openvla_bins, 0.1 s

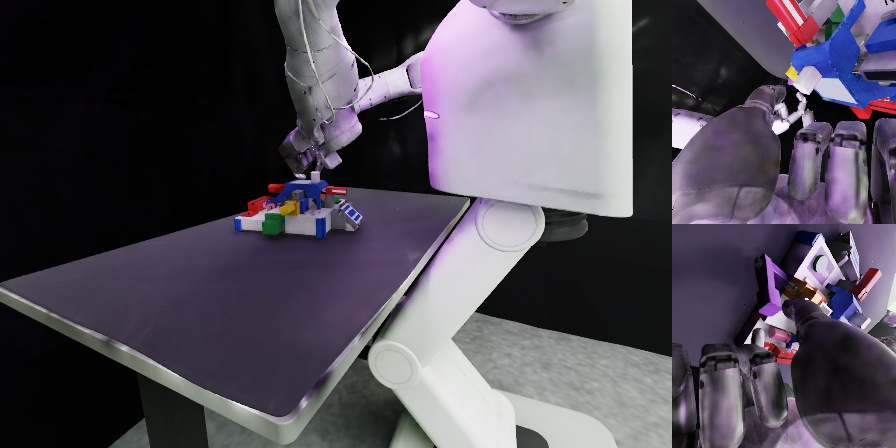R -76 -153 1054, 26 96 -9, 90 -28 -33, 35, tips -41 -72 200, -37 -115 199, -18 -75 99, 1 -78 90, 19 -87 80. L -57 -150 867, 20 50 84, -96 -5 26, 34, tips -46 74 198, -44 118 198, -17 75 101, 3 76 93, 21 82 84. Camera 243, 0 -97 -26

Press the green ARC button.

128 128 128 128 128 128 104 128 128 128 128 128 128 128 128 128 128 128 128 128 128 128 128 128 128 128 128 128 99 128 128 128 128 128 128 128 128 128 128 128 128 128 128 128
